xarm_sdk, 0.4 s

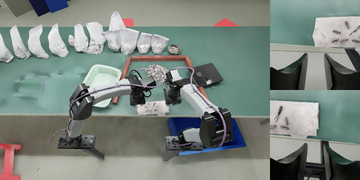R 212 -238 80, 23 5 -97, 12 -99 -2, 31. L 204 -44 86, 26 -1 -97, 10 -99 3, 31. Camera -189 -48 943, 50 2 -87, 2 -100 -2
right.set_servo_cartesian([211.9, -238.3, 79.6, -178.6, -13.8, 6.3])
right.set_gripper_position(305)
left.set_servo_cartesian([203.9, -44.0, 85.8, 178.1, -14.8, 6.1])
left.set_gripper_position(306)

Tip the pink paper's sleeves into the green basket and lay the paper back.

right.set_servo_cartesian([213.4, -238.4, 62.2, -179.8, -13.3, 5.8])
right.set_gripper_position(296)
left.set_servo_cartesian([199.2, -42.0, 62.2, 180.5, -13.7, 5.5])
left.set_gripper_position(296)
